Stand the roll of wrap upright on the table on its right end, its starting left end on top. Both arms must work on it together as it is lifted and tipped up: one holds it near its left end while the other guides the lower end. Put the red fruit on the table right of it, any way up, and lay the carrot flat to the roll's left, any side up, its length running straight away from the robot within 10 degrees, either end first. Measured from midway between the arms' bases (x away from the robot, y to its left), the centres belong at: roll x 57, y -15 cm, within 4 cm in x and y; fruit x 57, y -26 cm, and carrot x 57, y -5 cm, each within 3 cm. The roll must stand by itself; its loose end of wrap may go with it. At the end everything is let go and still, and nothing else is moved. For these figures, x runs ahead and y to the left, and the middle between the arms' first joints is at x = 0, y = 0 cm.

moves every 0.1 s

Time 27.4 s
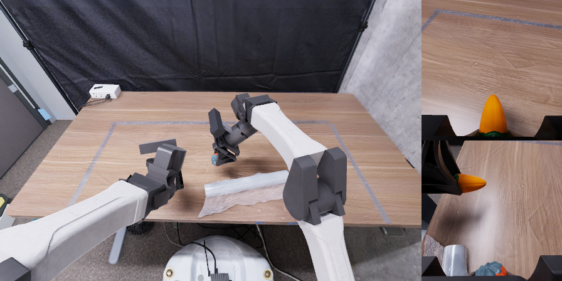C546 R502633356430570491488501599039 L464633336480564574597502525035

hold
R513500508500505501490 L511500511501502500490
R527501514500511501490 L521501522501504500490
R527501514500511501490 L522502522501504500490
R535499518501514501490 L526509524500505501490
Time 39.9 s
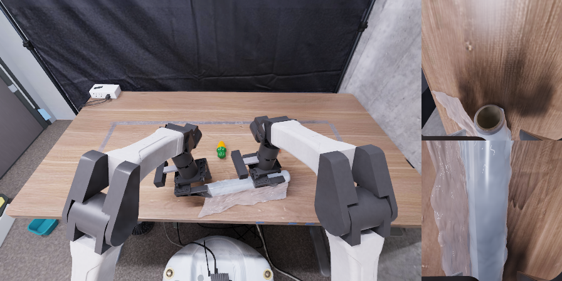C546 R551648349500600503478497597074 L498646338523597492496509600075

R502515497496502499500 L504518497497501501500
R502515497496502499500 L504518497497501501500
R501513497497502499500 L504516498
R501506499 L503510498
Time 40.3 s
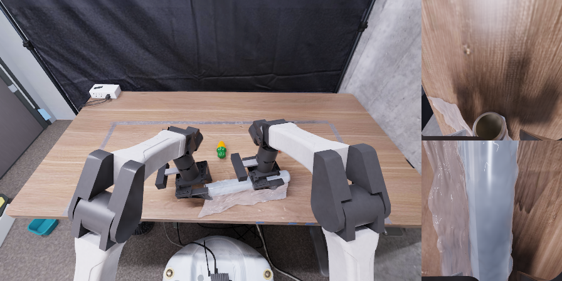C546 R551652348501600499479501598074 L498650338522597489497512599075

L502504499
hold
hold
hold
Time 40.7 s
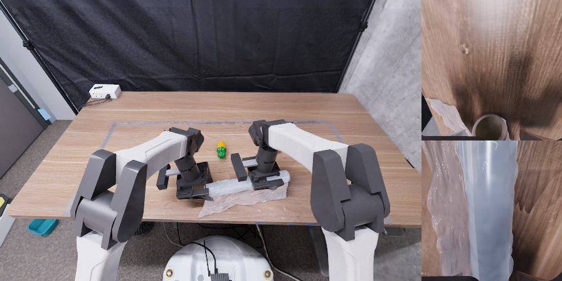C546 R551652348501600499480501598074 L499651337522597489497512599075

hold
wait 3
R500499501500500500460 L500499499500500500460
R500499501500500500460 L500499500500500500460
R500499501500500500460 L500499500500500500460
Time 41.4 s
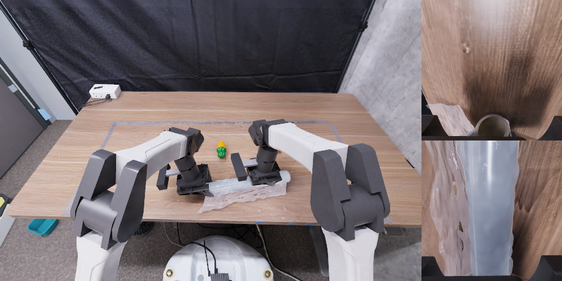C546 R551652348502600499480501598041 L499651337522597489496512599044

R499500501500499501460 L499500500500500500460
R499500501500499501460 L499499500500500500460
R499500501500499501460 L499500500500500500460
R499499501500499500460
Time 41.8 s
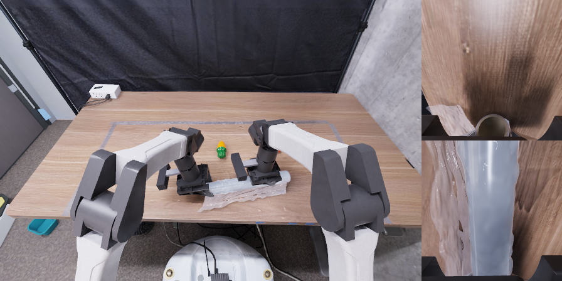C546 R551652348502600499480501598040 L499651337522597489496512599044

R498495501503501502490 L498493503503501502490
R498490501506503503490 L497486507506502504490
R498483501511506506490 L496476512510502506490
R497475501515509508490 L495465516514503508490
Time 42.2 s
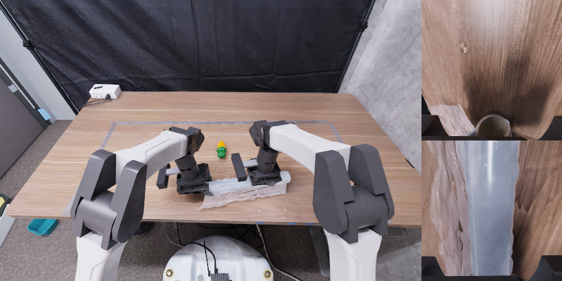C546 R551652348500600503483498599040 L498650338520598491497510599044

R495469502517509509490 L495457519517502509490
R494465505518509510490 L495452521519502508490
R494471506514507508490 L496461517515501506490
R495480504509505506490 L496472512510500504490
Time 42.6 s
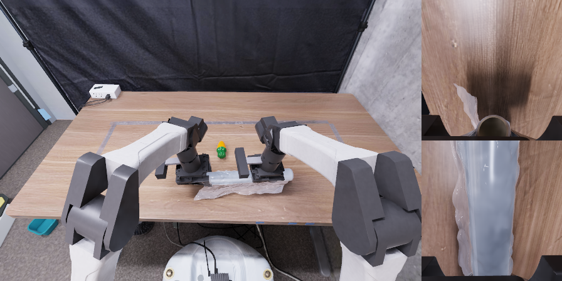C546 R551645349495599516491484598040 L497641342513599504499496600042

R495489502505502504490 L497483508506500502490
R496493499503502504490 L498487504504500502490
R496493499503502504490 L499488504504500501490
R497493499503502503490 L500487504503500501490
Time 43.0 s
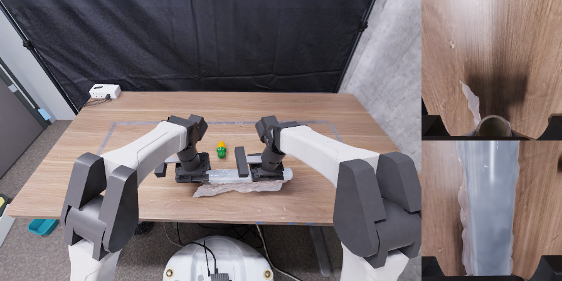C546 R551645349494598517492482598040 L497640343512599505499495600042

R497491499503502503490 L500487503503500500490
R498491500502501502490 L501488503503500500490
R498494501 L501492502
R499498500 L501497501
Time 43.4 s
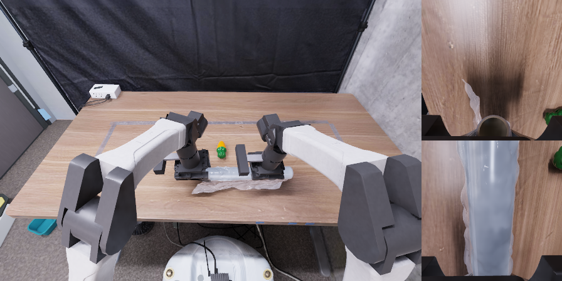C546 R550642349493598520493480598040 L497637344511599508500492600042

hold
L502501501
L502501501
hold
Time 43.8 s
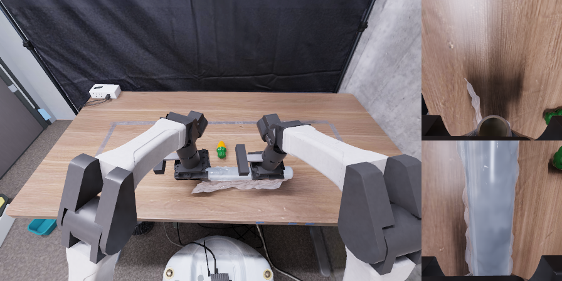C546 R550642349493598520493480598040 L497637344511599508500492600042

hold
L502501501
hold
hold
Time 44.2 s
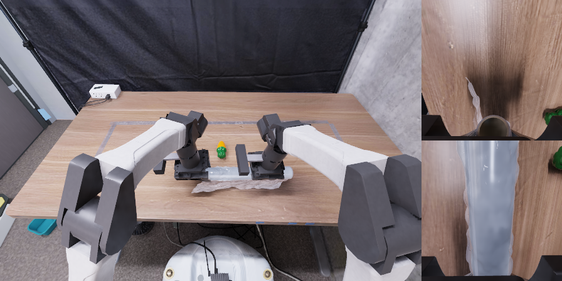C546 R550642349492598520493480598040 L496637344510599508500492600041

hold
hold
hold
hold
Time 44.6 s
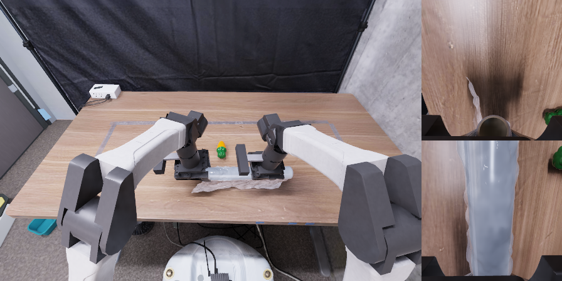C546 R550642349492598520493480598040 L497637344511599508500492600041

hold
hold
hold
R499502499
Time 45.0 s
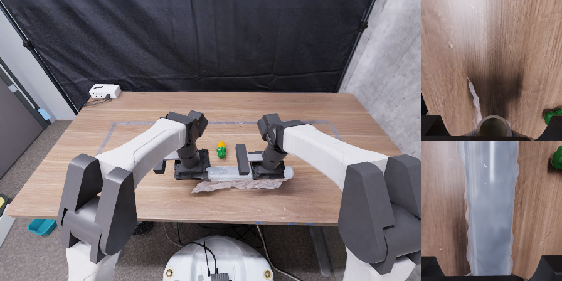C546 R550642349492598520493480598040 L497637344511599508500492600041

hold
hold
hold
R499501500504503502490 L500497505504501501490
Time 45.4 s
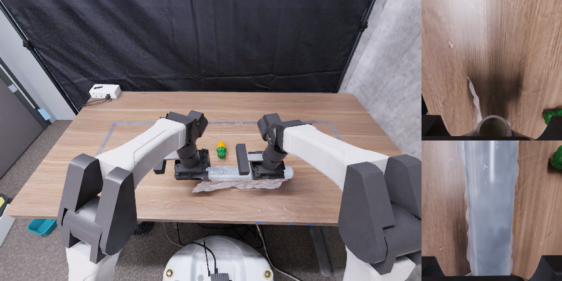C546 R550642349492598520494480598040 L497637344511599508500492600041

R498500501508506504490 L499493511508501503490
R497499501513511507490 L498486518514504505490
R497495502518514508490 L498479523519507507490
R496489506522516510490 L499471528522511508490
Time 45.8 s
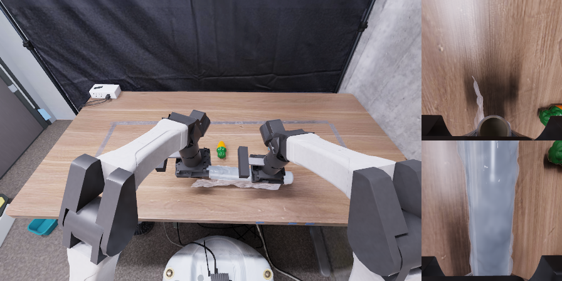C546 R550645346489596527504474596040 L497637346506599515505485599040

R493484511525517511490 L498463532525514510490
R491480516527517511490 L497457535527515510490
R490479518528518511490 L498455535527516510490
R489480517527518511490 L498454533527516511490
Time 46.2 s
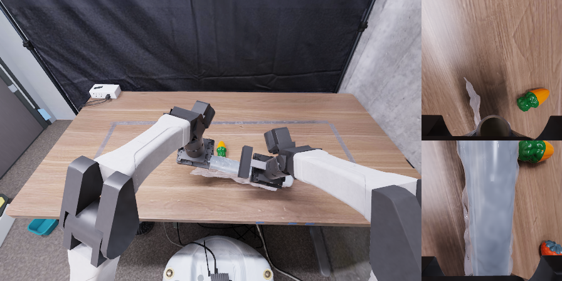C546 R550643347487588546523457588040 L497630354501595532522468592040

R489480516526519512490 L499453532526516511490
R489479516526519512490 L502451530526517512490
R490478516526520512490 L504449529526517512490
R490477516526520512490 L506448528526518512490
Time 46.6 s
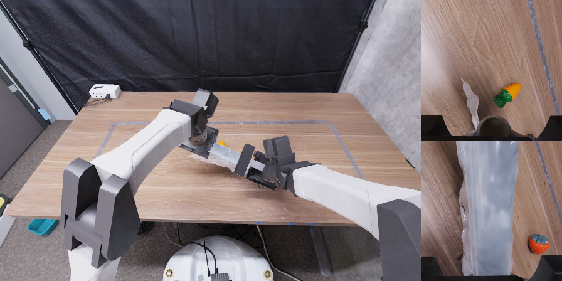C546 R547642349488576563541446573040 L498622362499587550540455580040

R491478516526521512490 L508448526525518512490
R491477516525521513490 L510447525525518513490
R492477515525522513490 L513447523525519513490
R494478515524522513490 L516449522524519513490
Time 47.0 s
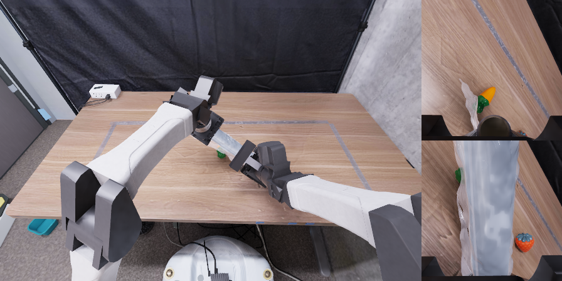C546 R544638353494562578559439553040 L500611369499575566558447561040

R494480514523522514490 L518451521523519514490
R493483515522521515490 L519454520522518515490
R493487516521521515490 L520459520521518515490
R494493514519521515490 L522468518520518516490
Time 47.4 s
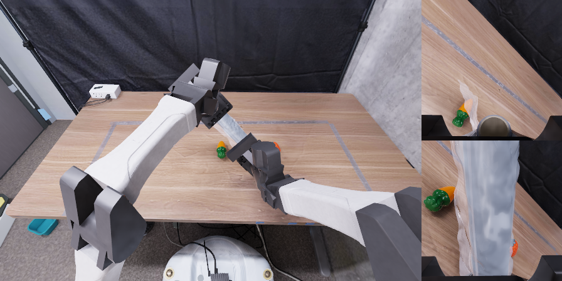C546 R542633358503545589575440528040 L505596375503560580574445538040

R495496513518520516490 L524473517519517516490
R495494515518520516490 L525472516520517517490
R495491517518520516490 L526469516521516517490
R494488520519519517490 L526468516522515517490
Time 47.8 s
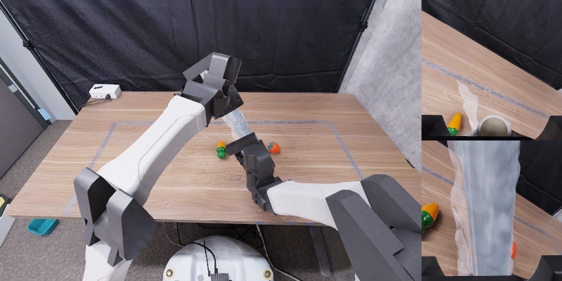C546 R540634363514534593586449506040 L512590378509548587587453517040

R494486522519518517490 L525467515523514517490
R494486523520516517490 L526470515523513517490
R494487524520516517490 L527472514523512517490
R495489525520515517490 L528476514524512517490
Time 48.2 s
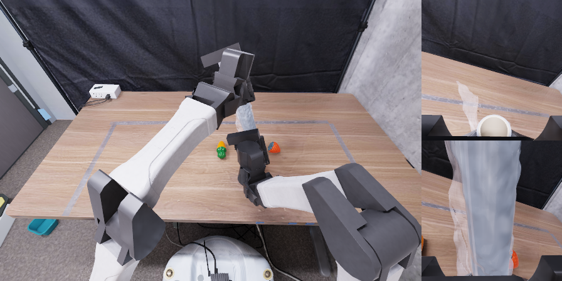C546 R539632371525522594592464484040 L520582381516532593594466496040

R495489525520514517490 L528478513524511517490
R496489525520513517490 L528481512525510516490
R497491525519512517490 L529484511526509516490
R498495526519511516490 L529491511526508515490
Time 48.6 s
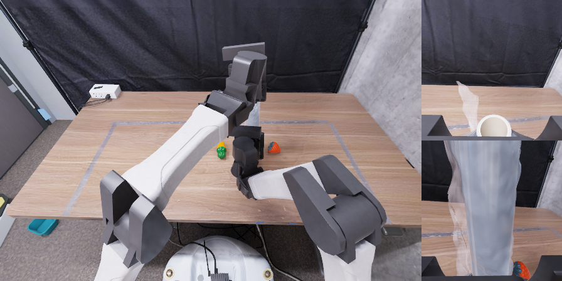C546 R538631380534510593593483468040 L529577383523516596597483480040

R500497526519510516490 L529495510526507514490
R500505517515508512490 L522505509520505510490
R501510508510505508490 L515511507515503507490
R500511501506504504490 L508513506510502504490
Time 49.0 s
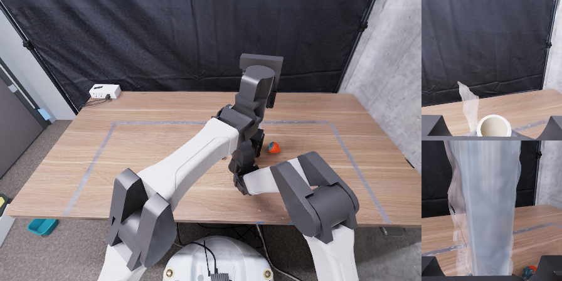C546 R539634386539504592592498461040 L535580384527504596596497473040

R498509499505503503490 L504511506508501502490
R497504499505502502490 L501506506507501501490
R498503498505502501490 L500505505506501501490
R498503497504502501490 L500506505505501501490
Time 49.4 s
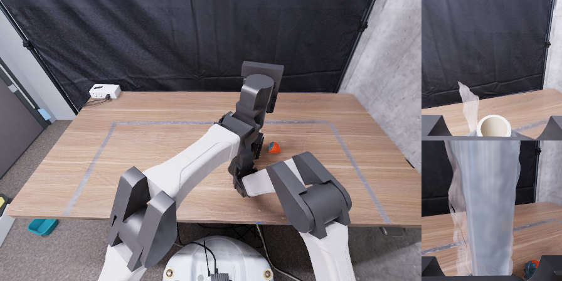C546 R539637387539504592592499461040 L536583385528501596596498472040

R498505497504502501490 L499507504504501501490
R498507497503502500490 L499510504503501501490
R498508496503502500490 L498511504
R498508496 L498511503
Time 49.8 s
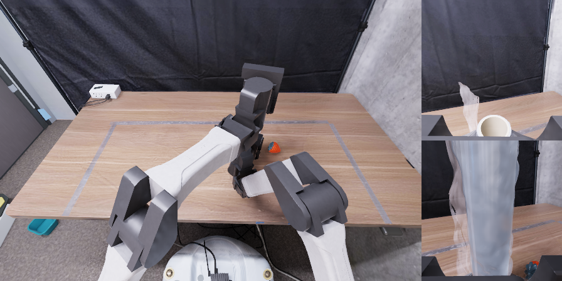C546 R539637387540501592592500460040 L536583385528498596596499472039

R498508495 L498512503
R498508495 L497512503
R498509495 L498512502
R498509494 L498512502
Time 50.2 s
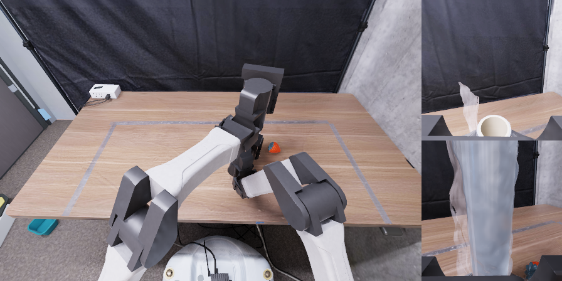C546 R539637387540500592592500460040 L537583385529497596596499471039

R498508495 L497512502
R498508495 L497512502
R498508495 L496512502
R498508495 L497511501497500502490
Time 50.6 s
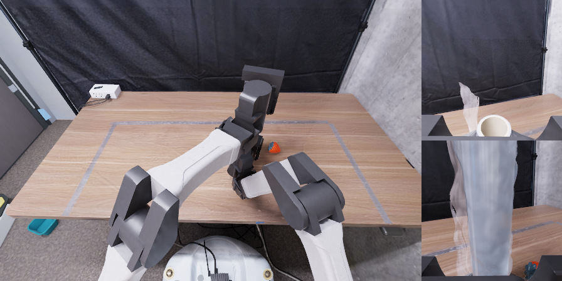C546 R539637387541499591591501459040 L537583385529495595596500471039

R498508495 L497512501497500502490
R498508495 L498512500496500502490
R498508496 L498511500496500502490
R498508496 L498512500496499502490
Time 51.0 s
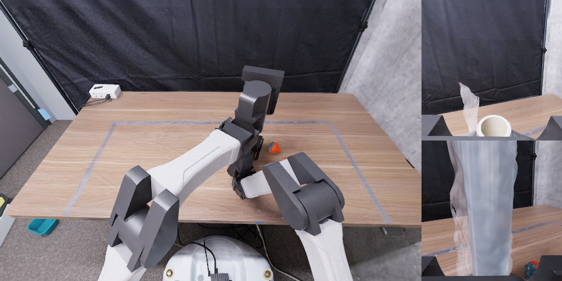C546 R539637387541499591591501459040 L537583385530494595595500470039

R499504498498500501535 L499506500496499502536
R500500501498500501535 L500500500496499502536
R500500501498500501533 L500500500496499502534
R504500501498501499514 L498494501499498501514
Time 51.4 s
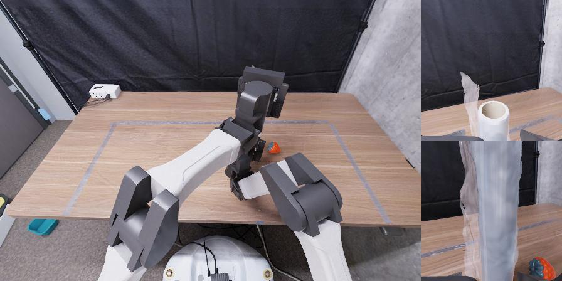C546 R536638386539500592592502461075 L538586384532500595595500468076

R504498489 L492490490501497500500
R499498477 L488491479502496500500
R494497465 L482489467502496499500
R491488460501503500500 L481471461506496497500
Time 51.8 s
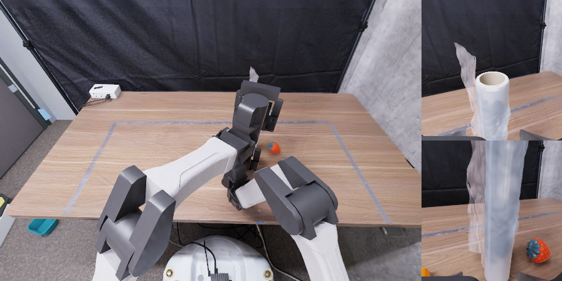C546 R532646378537505593593496463074 L535597378533510594594503467075

R493474463505504502500 L483451460510496493500
R496460466505505505500 L482436462511495492500
R498455468503506507500 L479434464510494492500
R498456468499507507500 L476441466507494494500
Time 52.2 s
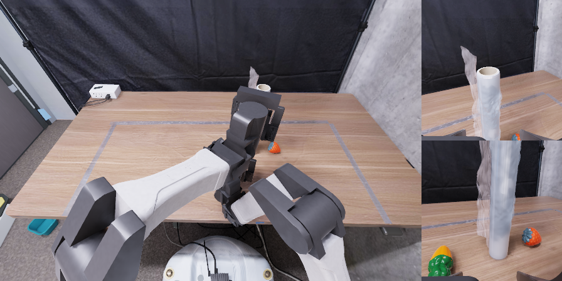C546 R525641366535506593594498465074 L532590364534508594594502466075

R500456473492506508500 L473439468501494497500
R504459477484506508500 L470436470495494500500
R510466482481506507500 L471437477491494503500
R513471487480506506500 L473437483490494504500
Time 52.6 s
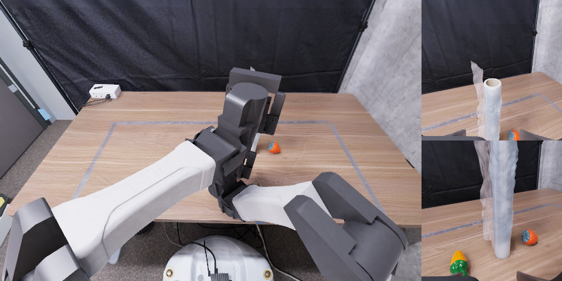C546 R520627360535518592593505464074 L527575357534513593594500466075

R515486490484505502500 L477455489493494503500
R517499490487503499500 L480478491495495504500
R519504491491503497500 L485499494495495505500
R517499495495503498500 L488502497497496505500
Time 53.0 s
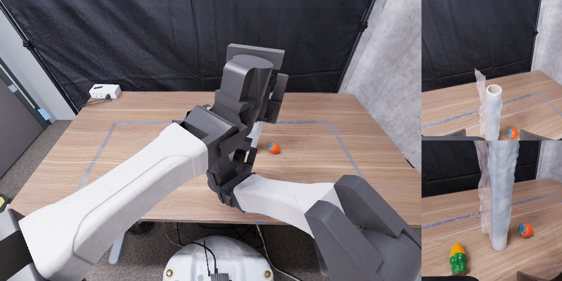C546 R521627357536529589593501462074 L525569354533519592594499467075

R515492498498503500500 L490494499500496502500
R514490500 L491488501502496501500
R512488501 L492486502503496500500
R507487501 L493485502503496499500
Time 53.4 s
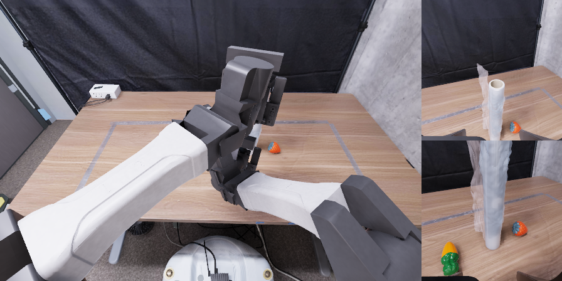C546 R524627357538531587592500460074 L523569354531522593595500468075

R502490501 L495486502504497499500
R499496501 L497491501
L499495500
L500495499
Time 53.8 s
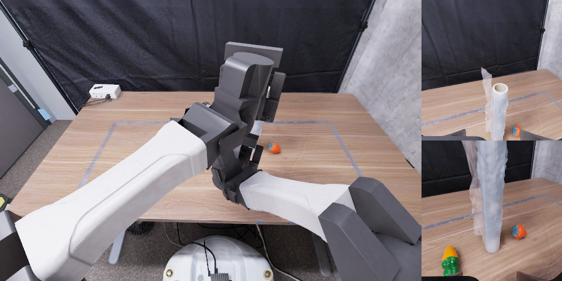C546 R525625357538530587591501460074 L522568354528520594596501471075

L500495499
L500495500
L500496500
L500496499
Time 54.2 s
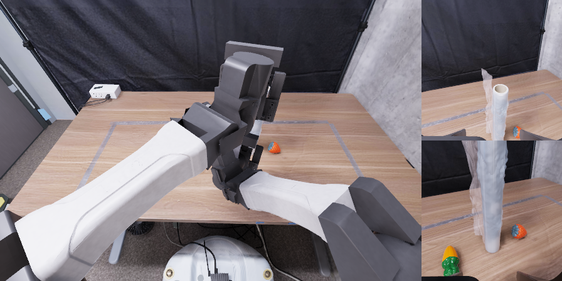C546 R525625357538530587591501460074 L522567354528519594596501471075

L501497499
hold
hold
L500504500
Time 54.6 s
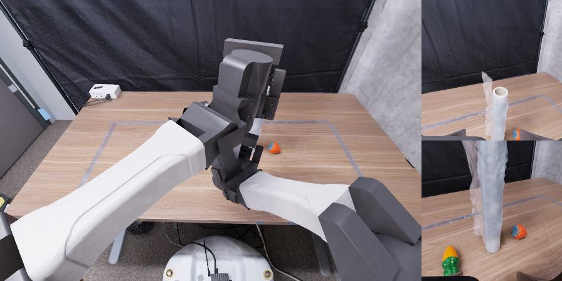C546 R525625357538530587591502460074 L522566354529518594596500471075

L500504500
L501504500
L501504500
L501504500
L501504500
L501504500
L500503500
hold
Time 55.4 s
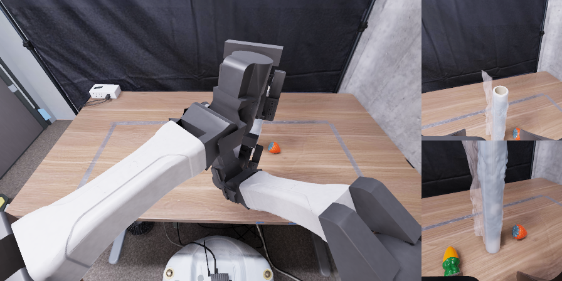C546 R525625357538530587591502460074 L522566354528518594596501471075

hold
hold
hold
hold
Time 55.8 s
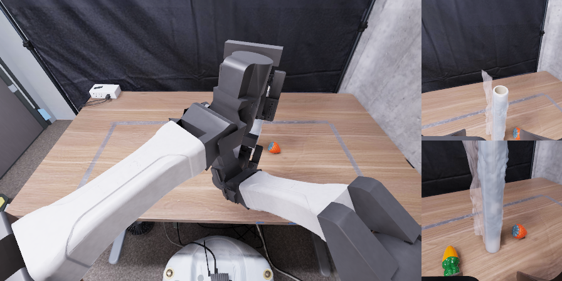C546 R525625357538530587591501460074 L522566354528518594596501471075

hold
hold
hold
hold
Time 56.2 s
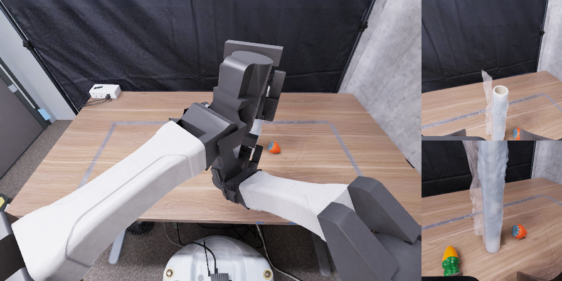C546 R525625357538530587591501460074 L522566354528518594596501471075

done
